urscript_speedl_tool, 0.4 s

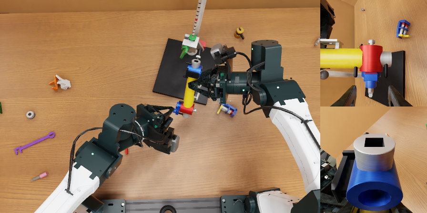R 89 651 286, -94 32 15, 32 56 77, 28. L 26 702 215, 75 43 51, -9 82 -56, 34. Camera 928, 0 95 32, 100 0 0

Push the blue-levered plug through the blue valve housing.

speedl(in_tool([0.000, 0.000, 0.000, 0.00, 0.00, 0.00]), a=5) # right
rq_move(255) # right
speedl(in_tool([0.000, 0.000, 0.010, 0.00, 0.00, 0.00]), a=5) # left
rq_move(162) # left
